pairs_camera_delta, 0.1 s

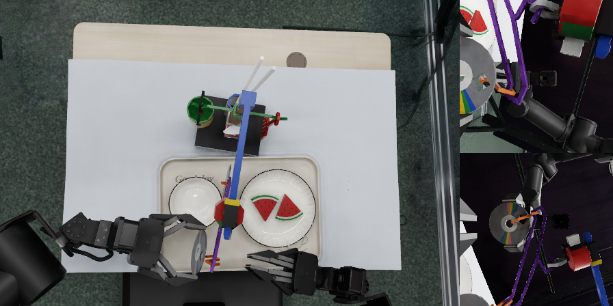R 50 214 709, -93 -29 -24, 20 -92 35, 13. L -56 179 658, 92 25 29, -15 94 -32, 80. Camera 867, 8 -6 -100

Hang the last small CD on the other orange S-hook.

R: position x=+0 y=+0 z=+0 grip=+1 | L: position x=+6 y=+3 z=+8 rotation rx=-0.1 ry=+0.0 rz=+0.0 grip=-17
